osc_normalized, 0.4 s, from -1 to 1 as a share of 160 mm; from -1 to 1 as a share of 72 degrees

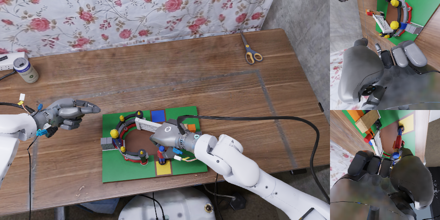R 393 1 179, 3 0 -100, -93 -38 -2, 17, tips -65 -151 223, -62 -178 226, -24 -140 128, -9 -151 127, 10 -155 115. L 536 192 261, -27 -93 -26, 51 9 -86, 27, tips -67 155 207, -65 190 208, -31 151 116, -11 156 108, 6 158 101. Camera 112 38 1037, 45 -8 -89, -17 -98 0

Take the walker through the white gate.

[-0.090, 0.000, -0.001, 0.000, 0.000, 0.000, 1.00, 0.000, 0.000, 0.000, 0.000, 0.000, 0.000, 0.000, 0.000, 0.000, 0.000, 0.000, 0.000, 0.000, 0.000, 0.000, 0.000, 0.000, 0.000, 0.000, 0.000, 0.000, 0.40, 0.000, 0.000, 0.000, 0.000, 0.000, 0.000, 0.000, 0.000, 0.000, 0.000, 0.000, 0.000, 0.000, 0.000, 0.000]
